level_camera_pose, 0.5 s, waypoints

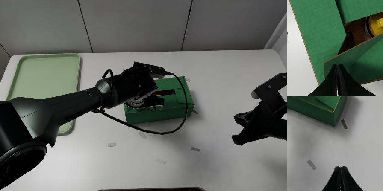R 246 484 232, -30 81 50, 85 -1 53, 0. L -30 575 335, -10 94 33, 98 15 -13, 0. Camera 698, 0 85 53, 100 0 0
R561621308470581550585499553000 L493644334490594533598515487000

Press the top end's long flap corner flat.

L490650339488594533597518486000
